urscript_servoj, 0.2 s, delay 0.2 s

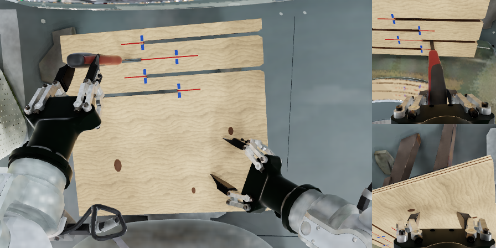R joints -150 -36 64 104 -118 -8 4, 371 -121 222, 23 63 -74, -94 34 -1, 65. L joints -28 -57 86 -109 52 15 63, 539 53 358, 66 -6 -75, -3 99 -11, 31. Camera 529 -159 954, -13 13 -98, -4 -99 -12
servoj([-2.6121, -0.6344, 1.1088, 1.8145, -2.0669, -0.1436, 0.0649]) # right
rq_move(84) # right
servoj([-0.4874, -0.9991, 1.5056, -1.9096, 0.9009, 0.2553, 1.0963]) # left
rq_move(174) # left

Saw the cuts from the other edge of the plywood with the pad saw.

servoj([-2.6146, -0.6371, 1.1031, 1.8111, -2.0675, -0.1318, 0.0604]) # right
rq_move(85) # right
servoj([-0.5757, -0.9884, 1.4076, -1.9684, 0.8074, 0.1832, 1.1827]) # left
rq_move(255) # left
